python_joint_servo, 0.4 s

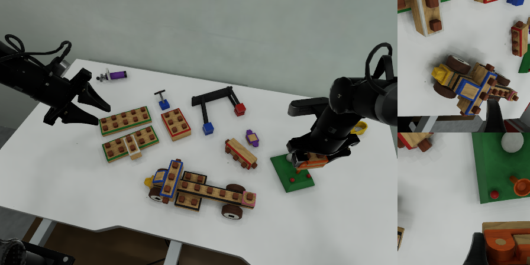R joints 14 112 -69 1 52 -8, 341 -216 144, -1 0 -100, 33 -95 -1, 63. L joints 22 95 -56 -45 64 11, 312 263 226, 19 -62 -76, 47 -63 62, 38. Camera 21 -22 643, 56 12 -82, 21 -98 0
right.servo_j([0.240, 1.958, -1.211, 0.018, 0.901, -0.142])
right.gripper.move(0.063)
left.servo_j([0.382, 1.661, -0.975, -0.792, 1.125, 0.197])
left.gripper.move(0.038)

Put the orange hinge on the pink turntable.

right.servo_j([0.420, 1.859, -1.089, 0.014, 0.876, 0.229])
right.gripper.move(0.022)
left.gripper.move(0.037)
